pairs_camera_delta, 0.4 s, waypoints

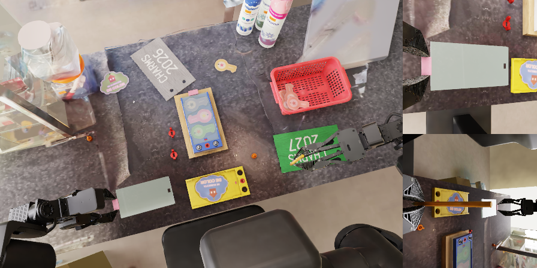R 258 76 815, -85 34 41, -25 -93 25, 6. L -249 200 847, 40 13 91, 26 93 -24, 30. Camera 931, 0 -26 -97

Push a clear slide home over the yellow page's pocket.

R: position x=+1 y=-1 z=+0 rotation rx=-0.1 ry=+0.0 rz=+0.0 grip=-6 | L: position x=+37 y=+18 z=+32 rotation rx=-0.4 ry=+0.5 rz=+0.9 grip=-15
